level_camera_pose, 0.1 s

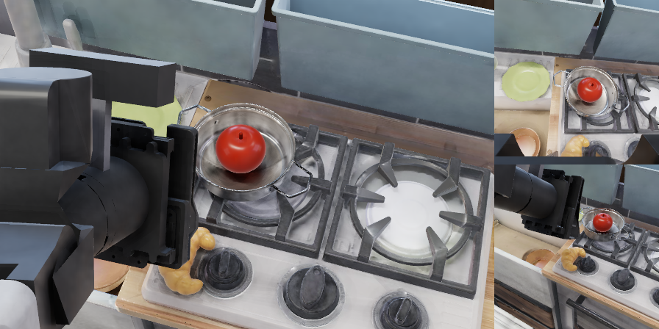R -67 518 294, 32 65 69, 94 -16 -29, 45. Camera 595, 0 83 56, 100 0 0
R483629324532565569594484471045

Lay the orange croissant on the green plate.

R482632321527569567594497465044
